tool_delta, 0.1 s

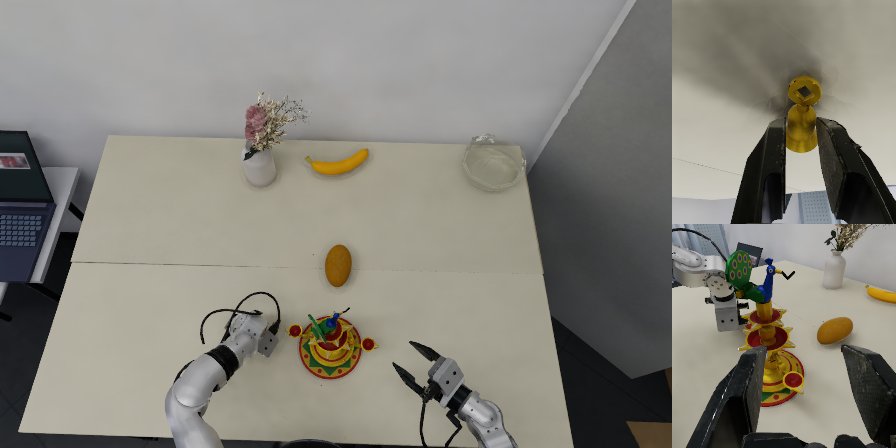R 117 906 185, -73 17 66, 67 0 74, 45. L -258 1090 285, -42 89 20, -48 -3 -88, 16. Camera 1107, -1 89 46, 100 2 0

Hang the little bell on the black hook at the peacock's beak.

R500500500500500500499 L491500484500500499484
